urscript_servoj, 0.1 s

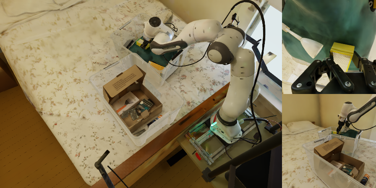R joints 8 25 4 -102 -23 146 10, 727 128 178, 39 -11 -91, -29 93 -23, 47. Camera -135 754 1262, 42 -29 -86, -56 -83 0
servoj([0.1407, 0.4316, 0.0722, -1.7875, -0.4012, 2.5527, 0.1663])
rq_move(120)

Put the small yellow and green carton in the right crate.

servoj([0.1613, 0.4497, 0.0505, -1.7673, -0.4389, 2.5583, 0.2141])
rq_move(237)
